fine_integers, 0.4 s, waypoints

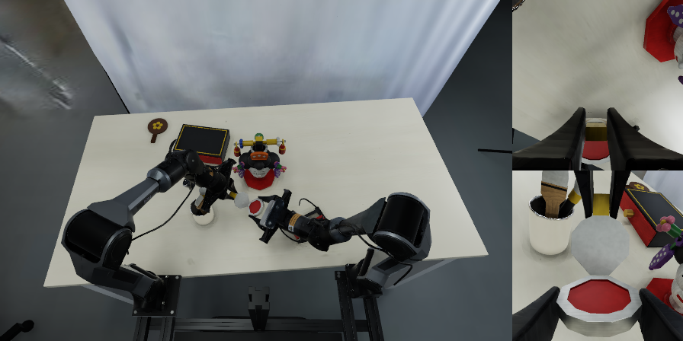R 204 -11 124, 56 71 -43, 83 -50 25, 56. L 243 69 154, 3 -41 -91, 83 -50 25, 14. Camera -161 4 934, 53 -2 -85, -5 -100 -1
20417,-1088,12402,-19992,-13540,-14490,5583,24311,6853,15374,24208,12936,-2395,1381

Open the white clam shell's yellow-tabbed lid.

20381,-1194,12372,-19968,-13582,-14530,4240,24310,6909,15371,24268,12997,-2282,2889
